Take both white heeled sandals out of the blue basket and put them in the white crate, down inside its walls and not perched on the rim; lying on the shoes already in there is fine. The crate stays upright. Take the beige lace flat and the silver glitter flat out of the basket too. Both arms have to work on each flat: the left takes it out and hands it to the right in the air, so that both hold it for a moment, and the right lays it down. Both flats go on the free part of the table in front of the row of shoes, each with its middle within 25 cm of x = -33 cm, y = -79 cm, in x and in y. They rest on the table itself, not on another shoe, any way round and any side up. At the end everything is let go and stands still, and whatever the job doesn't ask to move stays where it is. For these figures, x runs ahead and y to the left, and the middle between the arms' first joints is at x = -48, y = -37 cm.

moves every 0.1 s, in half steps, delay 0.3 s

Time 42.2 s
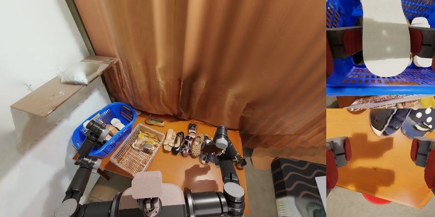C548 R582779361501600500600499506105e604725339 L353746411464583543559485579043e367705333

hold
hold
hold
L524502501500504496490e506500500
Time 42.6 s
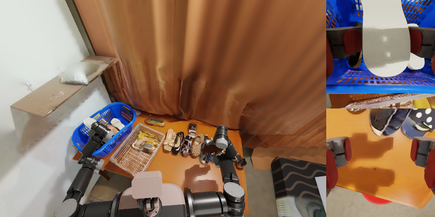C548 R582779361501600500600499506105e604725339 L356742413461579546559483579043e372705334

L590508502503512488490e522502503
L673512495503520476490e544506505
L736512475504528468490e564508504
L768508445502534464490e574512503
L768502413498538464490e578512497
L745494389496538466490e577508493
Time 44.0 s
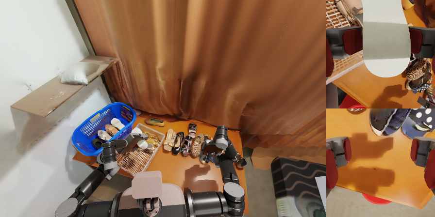C548 R582779361501600500600499506105e604725339 L449742381523585548573453549043e399709333

L498518496496496502490e502506500
L491570487484486507490e506520498
L482632471471476516490e510540497
L467674452463468522490e512554493
L454692435460462528490e515562487
L443688424464462530490e517562483
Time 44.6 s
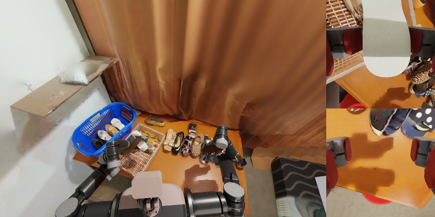C548 R582779361501600500600499506106e604725339 L448753379516589542571460558043e400712332

L441664422472466530490e513558483
L448624431478472527490e513544483
L465572456489484517490e509526489
L487528481496494506490e500512496
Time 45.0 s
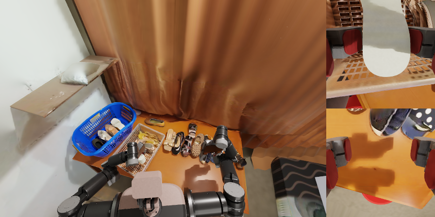C548 R582779361501600500600499506106e604725339 L438791365489598518555491583043e403723330

L496506496
hold
hold
hold
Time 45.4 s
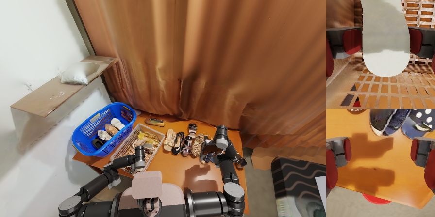C548 R582779361501600500600499506106e604725339 L432804358478597508547503588043e405729328

L500500500500500500540
L500498500502500500540
L500498500502500500540
L502498500500500500508e513514491
L500498500500500500507e515514489
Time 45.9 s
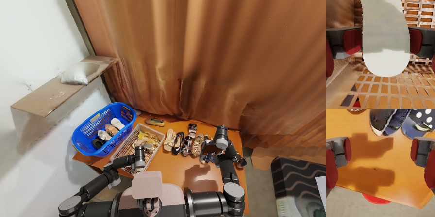C548 R582779361501600500600499506106e604725339 L432804358478597509546503589074e405729328

L502498498
L500484504504502500500
L500472506508504500500
L497456516514506501500
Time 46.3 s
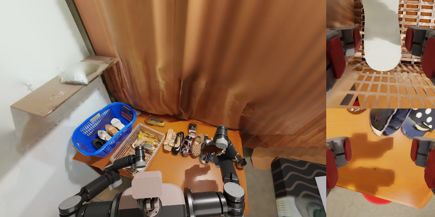C548 R582779361501600500600499506106e604725339 L432804358478597509546503589082e406730327

L493442524516506503500
L486424537520508503500e508480504
L481412549524508503500e500474508
L478414557522508501500
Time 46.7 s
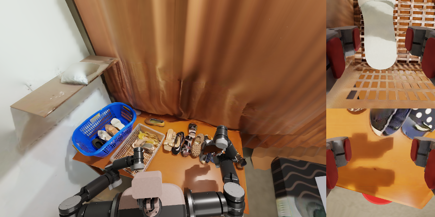C548 R582779361501600500600499506106e604725339 L431797360477596515549498587081e406729327

L472416560522508501500
L468416562522508503500
L468418564520508503500
L466420566520506501500
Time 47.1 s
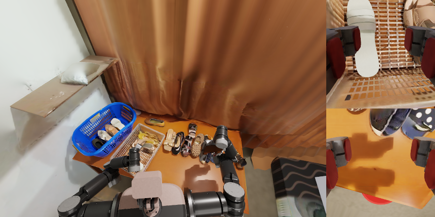C548 R582779361501600500600499506106e604725339 L427779370477592532555485582080e405723329

L466422566520506501500
L464422566520506503500
L464422568518506503500
L462424570518506501500e478482505
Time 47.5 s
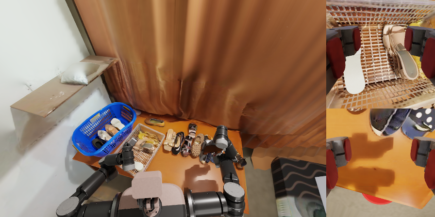C548 R582779361501600500600499506106e604725339 L419761386477585547560474575083e399714333

L460424568518504501500e482490503
L464428566518504501500
L462428570518506503500
L462432564516506503500
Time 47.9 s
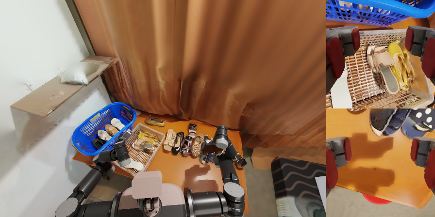C548 R582779361501600500600499506106e604725339 L412745400479578559565466568081e392708334

L464436560516504501500e486496501
L471450546512502501500e502508500
L482468533508502499500
L491482517
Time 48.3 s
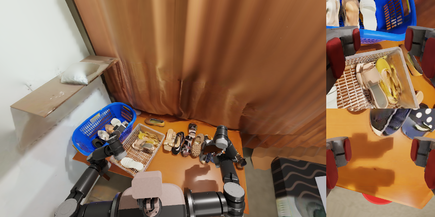C548 R582779361501600500600499506106e604725339 L405731413480570568568460561080e386704335

L496494504
hold
hold
hold
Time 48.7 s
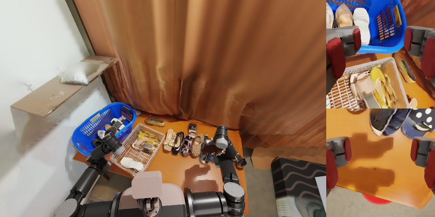C548 R582779361501600500600499506106e604725339 L401726419481567572569457559081e385704335

hold
hold
hold
hold
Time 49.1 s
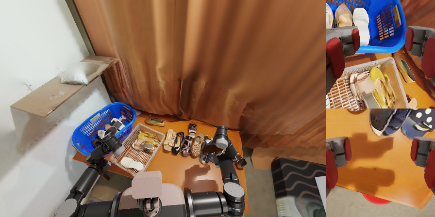C548 R582779361501600500600499506106e604725339 L401726419481567572569457558082e385704335

hold
hold
hold
hold
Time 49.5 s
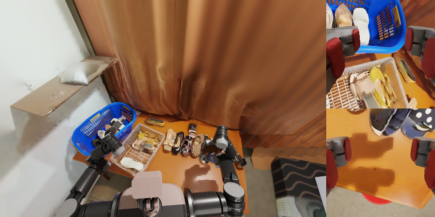C548 R582779361501600500600499506106e604725339 L401726419481567572569457558079e385704335

hold
hold
hold
hold
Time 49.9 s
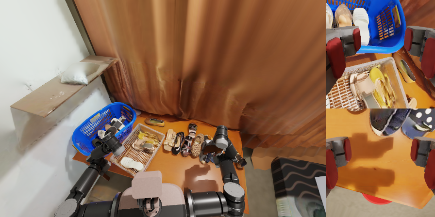C548 R582779361501600500600499506106e604725339 L401726419481567572569457558081e385704335

hold
hold
hold
hold
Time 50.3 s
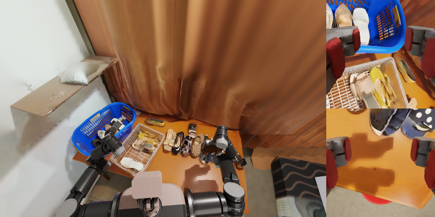C548 R582779361501600500600499506106e604725339 L401726419481567572569457558083e385704335

hold
hold
hold
hold
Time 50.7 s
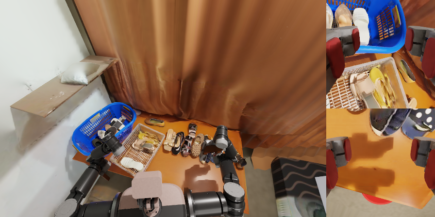C548 R582779361501600500600499506106e604725339 L401726419481567572569457558081e385704335

hold
hold
hold
hold
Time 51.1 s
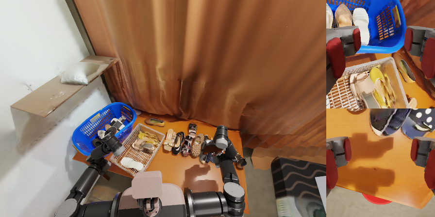C548 R582779361501600500600499506106e604725339 L401726419481567572569457558080e385704335

hold
hold
L486516503494500502500e494500500
L449556511482500507500e470504500
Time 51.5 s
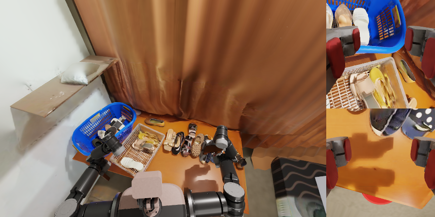C548 R582779361501600500600499506106e604725339 L401726419481567572569457558082e385704335

L403602514468502506500e440508498
L367636508456504501500e416510493
L348654493452502491500e403508486
L351648477457502479500e397508476
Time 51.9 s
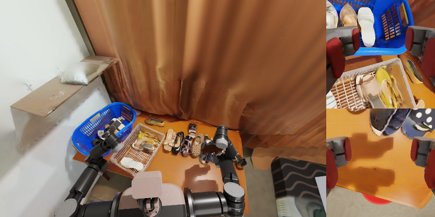C548 R582779361501600500600499506106e604725339 L392736421480575564571467562080e378705334

L364628467468500470500e400506470
L386598469482496469500e414504467
L415566477492494473500e434502470
L449534487497496482500e463498482
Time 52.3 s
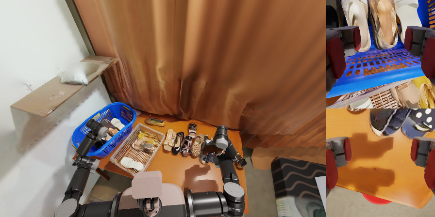C548 R582779361501600500600499506106e604725339 L365764419490591540571478567080e362706331

L480510495499498492500e488496493
hold
hold
hold
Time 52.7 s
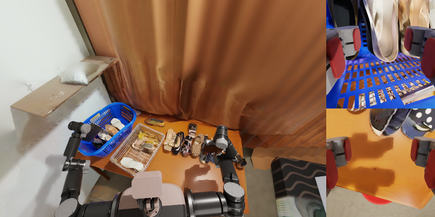C548 R582779361501600500600499506106e604725339 L350776414504594534565471570081e349707326

hold
hold
hold
hold
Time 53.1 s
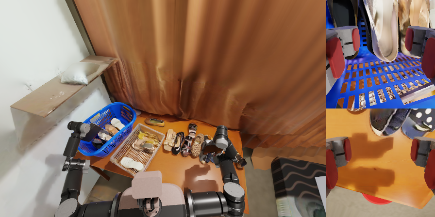C548 R582779361501600500600499506106e604725339 L350776414505594534565471570082e349707326

hold
hold
hold
hold
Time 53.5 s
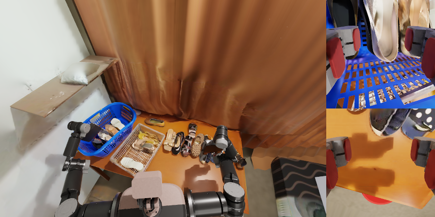C548 R582779361501600500600499506106e604725339 L350776414505594534565471570079e349707326

hold
hold
hold
hold
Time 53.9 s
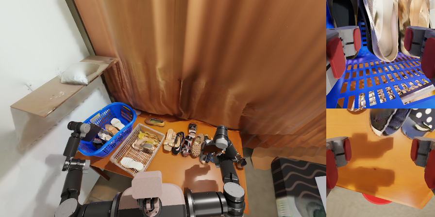C548 R582779361501600500600499506106e604725339 L350776414505594534565471570083e349707326

hold
hold
hold
hold
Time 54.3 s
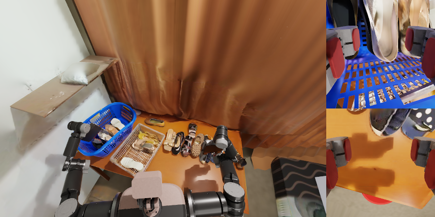C548 R582779361501600500600499506106e604725339 L350776414505594534565471570082e349707326

hold
hold
hold
hold
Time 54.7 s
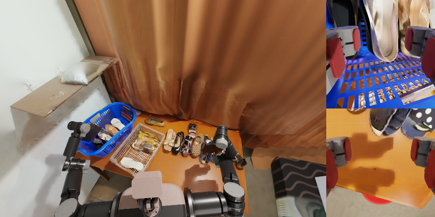C548 R582779361501600500600499506106e604725339 L350776414505594534565471570080e349707326

hold
hold
hold
hold
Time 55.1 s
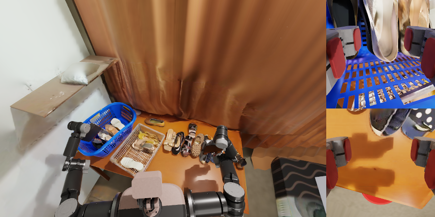C548 R582779361501600500600499506106e604725339 L350776414505594534565471570081e349707326

hold
hold
hold
hold
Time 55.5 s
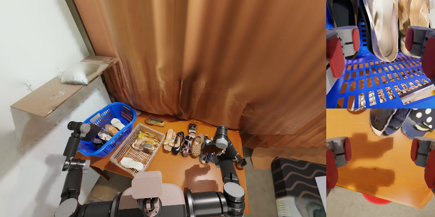C548 R582779361501600500600499506106e604725339 L350776414505594534565471570082e349707326

hold
hold
hold
hold
